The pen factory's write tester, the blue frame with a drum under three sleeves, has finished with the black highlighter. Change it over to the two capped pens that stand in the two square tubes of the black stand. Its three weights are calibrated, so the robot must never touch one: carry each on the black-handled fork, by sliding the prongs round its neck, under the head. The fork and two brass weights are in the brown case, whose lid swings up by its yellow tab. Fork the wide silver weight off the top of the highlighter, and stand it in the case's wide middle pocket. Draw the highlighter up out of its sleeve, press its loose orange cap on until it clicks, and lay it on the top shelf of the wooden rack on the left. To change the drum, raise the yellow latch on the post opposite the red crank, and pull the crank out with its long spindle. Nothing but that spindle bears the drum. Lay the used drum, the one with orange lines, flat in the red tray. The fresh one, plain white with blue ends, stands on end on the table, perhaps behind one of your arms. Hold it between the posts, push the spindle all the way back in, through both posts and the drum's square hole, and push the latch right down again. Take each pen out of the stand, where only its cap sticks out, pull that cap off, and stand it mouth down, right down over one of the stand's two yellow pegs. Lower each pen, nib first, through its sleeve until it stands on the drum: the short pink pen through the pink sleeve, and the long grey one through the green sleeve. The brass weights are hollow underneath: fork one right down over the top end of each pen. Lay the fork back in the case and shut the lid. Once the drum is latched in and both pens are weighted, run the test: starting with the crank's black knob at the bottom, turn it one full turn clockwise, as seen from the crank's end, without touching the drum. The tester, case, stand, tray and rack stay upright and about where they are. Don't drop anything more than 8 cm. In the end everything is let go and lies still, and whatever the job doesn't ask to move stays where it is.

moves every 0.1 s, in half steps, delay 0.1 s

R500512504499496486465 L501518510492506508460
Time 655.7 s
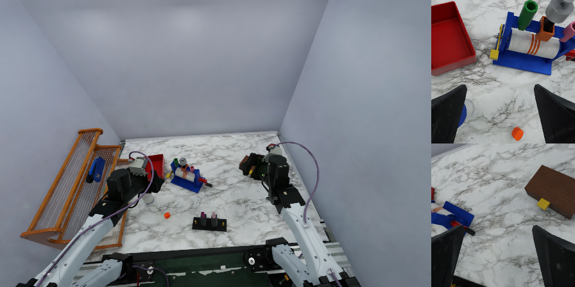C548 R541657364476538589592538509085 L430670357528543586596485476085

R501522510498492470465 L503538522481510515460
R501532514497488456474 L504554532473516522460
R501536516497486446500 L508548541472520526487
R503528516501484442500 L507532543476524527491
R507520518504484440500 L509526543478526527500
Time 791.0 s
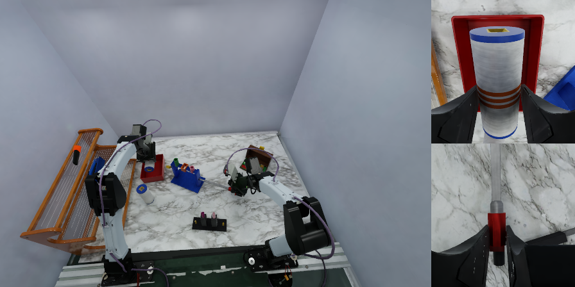C548 R521700355434571525536501593020 L408693398493591541599500516050

L500568492486500497490
L502546496
L502538498
L504534504
L504534504
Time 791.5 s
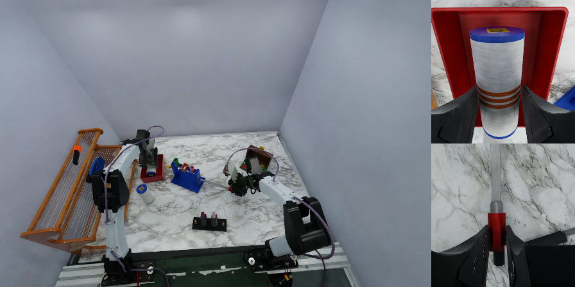C548 R521700355434571525536501593020 L407705396493594534599501516050

L504530504
L504528504
L504526504
L504528502
L502530500
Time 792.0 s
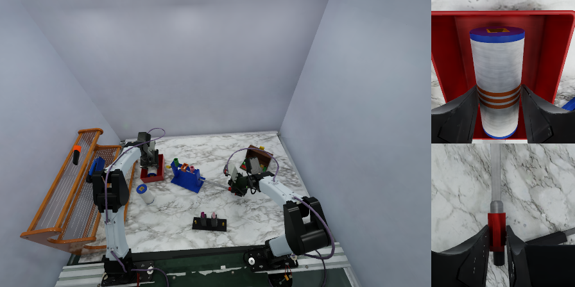C548 R521700356434571525536501593020 L407708397493593535599501516050

L502530498
L504524496
L504518498
L504514498
L504512498
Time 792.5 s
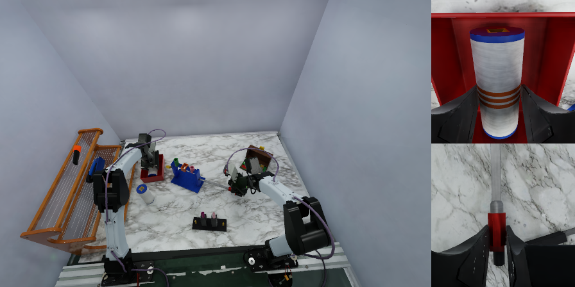C548 R521700356434571525536501593020 L407710397493593535599501516050

L504512496
L502512496
L502514496
L504514496
L502514496
L504514496
L504514496
L502514496
L504514496
L502514496
L504514496
L502512496
L504512496
L502512496
L502512496
L502512496
L504512496
L504514496
L504512496
L502512496
L502514496
L504512496
L504512496
L504512496
L502512496
L504512496
L502512496498500498517
L502510496498500498517
L502510496498500498516
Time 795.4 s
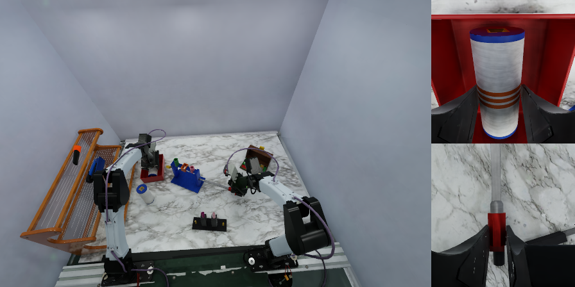C548 R521700356434571525536501593020 L407711397493593535599501516057

L504508496
L504508496
L502508494
L502508494
L503510486494502498500
L503512478490500497500
L504482466486500499500
L505454456484500499500
L502410470494498500500
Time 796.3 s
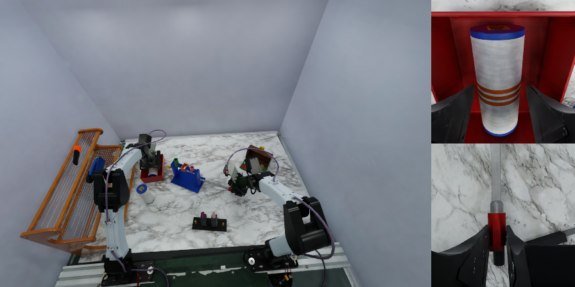C548 R521700356434571525536501593020 L407711395493594533599501517065

L498366498510494503500
L504348494532490508500
L510346475545488511500
L516370437549486515500
L522392431553484517500
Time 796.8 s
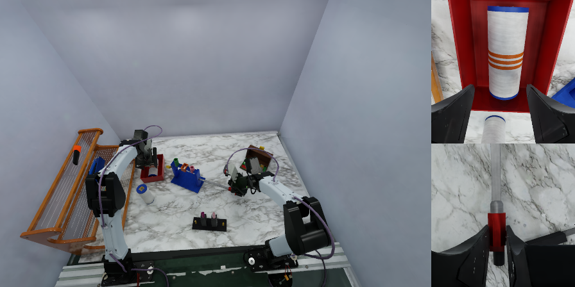C548 R521700356434571525536501593020 L406697390489592537598503522065

L524426461545488515500
L524448465541488514500
L520456463539488514500
L515466455533490512500
L517446447543488515500
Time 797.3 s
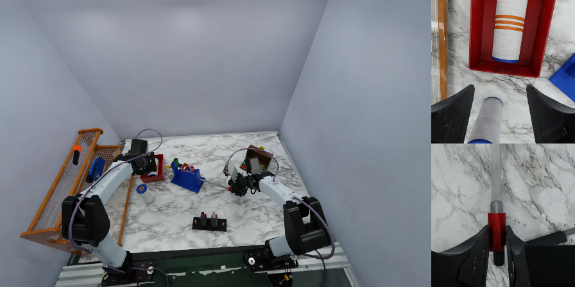C548 R521700356434571525536501593020 L410688376479582554596506528065

L517428453553484517500
L516430439559478520500
L518428435561476520500
L512428435563474520500
L506430432563470520500
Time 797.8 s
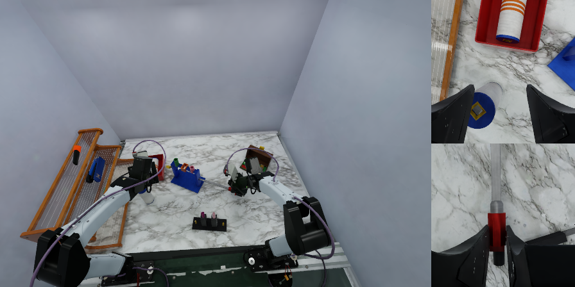C548 R521700356434571525536501593020 L415681362469563571593508535065

L499444458547474515500
L495446454547472515500
L495448446547472515500
L496468426551470519500
L501474418557472519500
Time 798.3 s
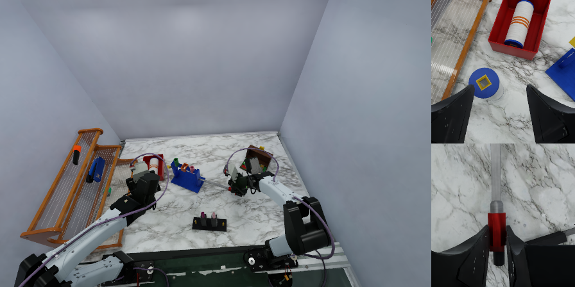C548 R521700356434571525536501593020 L420674349456537582589506545065

L486508439551470517500
L476538459543472515500
L475544476533476510500
L483542491528482506500
L490532501524488501500
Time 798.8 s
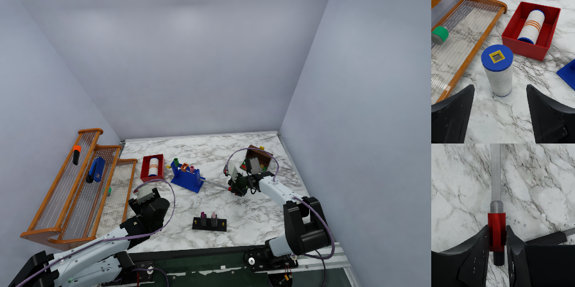C548 R521700356434571525536501593020 L418684341445515582584504555065

L494528506520492501500
L494522506516494501500
L498504506512494499500
L496498508510496499500
L491498510508496498500
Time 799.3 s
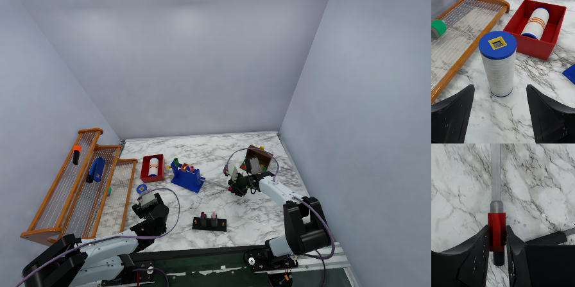C548 R521700356434571525536501593020 L418690342445509583583501556065

L485506509504496502500
L485510509
L489508511
L493510512
L493512510
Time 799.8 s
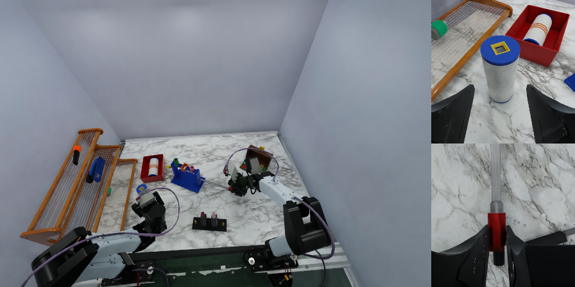C548 R521700356434571525536501593020 L416691344442507581581499558065

L498508506
L500504504
hold
L500504500
L500506498496502504500
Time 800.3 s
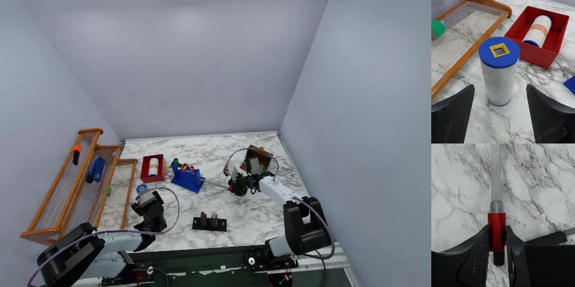C548 R521700356434571525536501593020 L415692345442507581581497558065

L500508498496502506500
L498508498496502506500
L498508498496502506500
L498506496496502504500
L498504496496502504500
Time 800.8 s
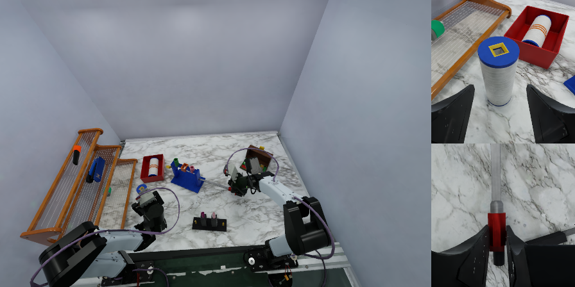C548 R521700356434571525536501593020 L415692345442506581581497558065

L498506496496502504500
L498506496496502504500
L498506496496502504500
L498506496496502504500
L498506496496502504500
L498504498496502504500
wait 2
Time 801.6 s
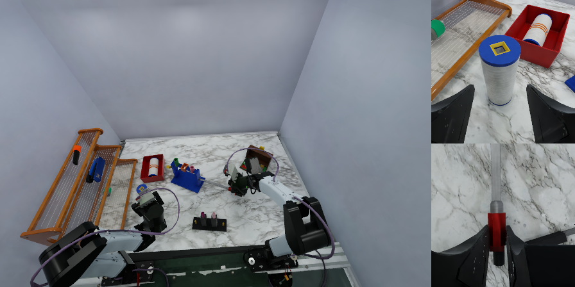C548 R521700356434571525536501593020 L415692345443507582582498558065

hold
hold
hold
hold
hold
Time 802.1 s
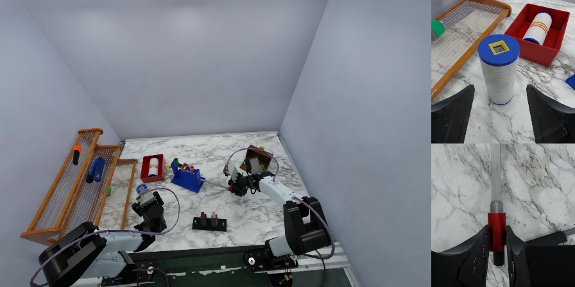C548 R521700356434571525536501593020 L415693345443507582582499557065

hold
hold
L493514510500500500512
L487528517500500500512
L489528517500500500510
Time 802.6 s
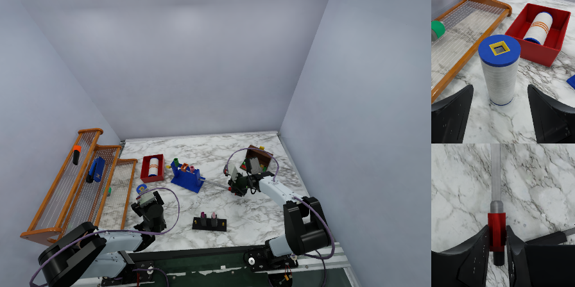C548 R521700356434571525536501593020 L414693345443507581582501558072

L493524524
L498508528508504492500
L494506530510502493500
L499504524508502494500
L503500522508504494500
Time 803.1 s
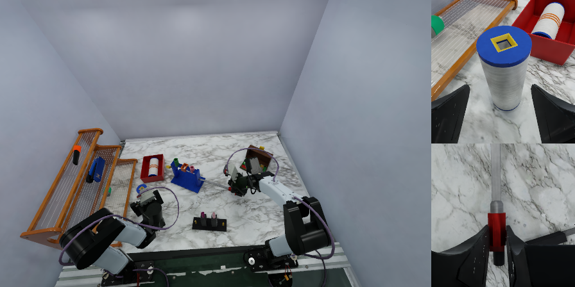C548 R521700356434571525536501593020 L410699348441509580581504559077

L503498522508504494500
L499500524508502494500
L497502524506502496500
L501500524508502496500
L505496524508502494500
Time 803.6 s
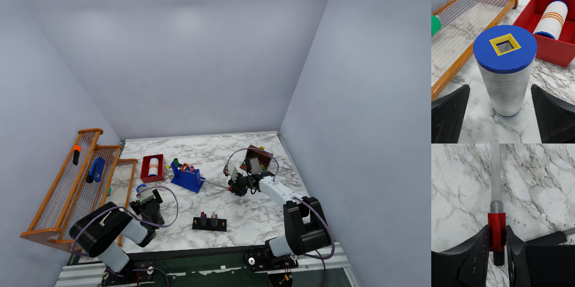C548 R521700356434571525536501593020 L408701350441509581581504558077

L507494520510502495500
L509490519510502495500
L511488517510502495500
L511488515508502494500
L509488515508502494500
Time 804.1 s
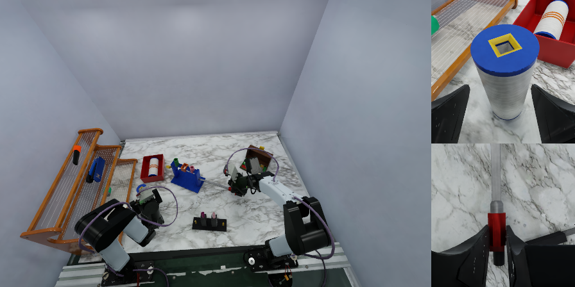C548 R521700356434571525536501593020 L408702351442509581581504558077

L509488515508502494500
L509488515508502494500
L509488513508500494500
L509488513508500494500
L507488512508500494500
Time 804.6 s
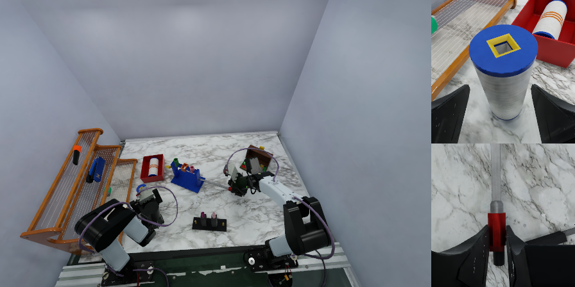C548 R521700356434571525536501593020 L408702351443509581582504557077

L507488512508500494500
L507488512508500494500
L507488512508500494500
L507488512508500494500
L507488512508500494500
L507490510508500494500
L506492508506500496500
L504498504
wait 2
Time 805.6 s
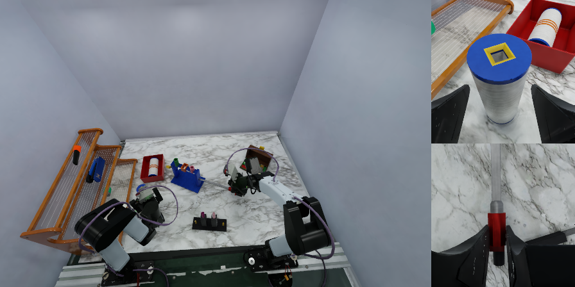C548 R521700356434571525536501593020 L409700353443507582582500557077

hold
hold
hold
hold
hold
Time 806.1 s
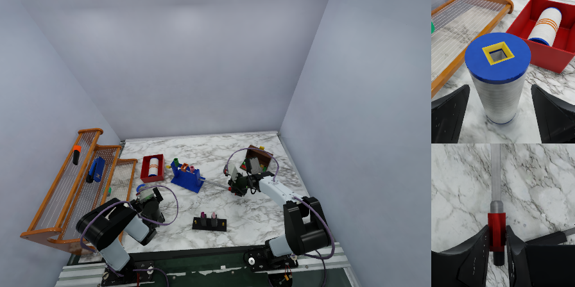C548 R521700356434571525536501593020 L409701353443507582582500557077

hold
hold
R500500498 L500500500500500500460
R498500498502500500490 L500500500500500500460
R498500498504502498490 L500500500500500500460
L500500500500500500460
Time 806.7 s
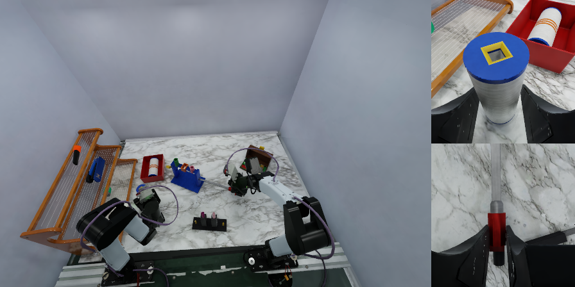C548 R521700356434571525536501593020 L409701353443507582582500557050

R500500498506502498490 L498508496494500504460
R500500496508502496490 L496518492486500507460
R500502494508502496490 L495494490483500509490
R498504494508502496490 L493470488481500511490
R498504494508502496490 L495440490483502515490
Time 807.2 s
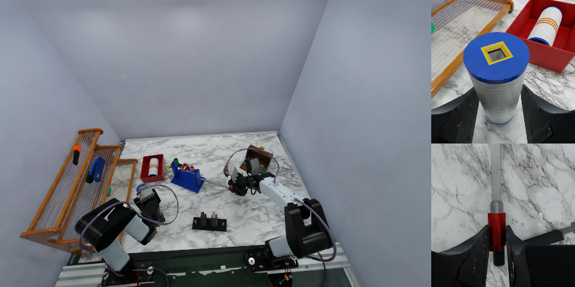C548 R521699356435571528537498593020 L409700353442508581582502558050

R496506494506504498490 L500420494487506515490
R496504494506504498490 L502438496485506517490
R496504494504504498490 L514448501484512527490
R496504494506502498490 L526450508488518533490
R496504496 L528462508490518529490
